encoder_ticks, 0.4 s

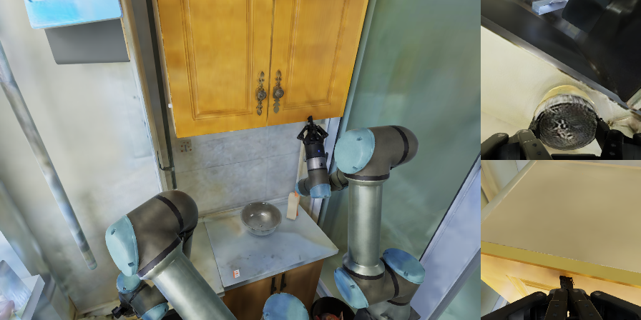R joints 84 -72 122 -278 -97 -6, 498 -160 733, 66 -18 73, 26 97 0, 0. L joints 127 -40 117 -189 -93 7, 408 669 49, 32 19 -93, -51 86 0, 65. Camera -269 436 1055, 82 -31 -49, -35 -94 0
3001,1229,3435,-1112,949,1981,0,3489,1589,3381,-103,991,2127,65

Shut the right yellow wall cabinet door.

3001,1229,3435,-1112,949,1981,0,3488,1590,3381,-105,991,2126,88
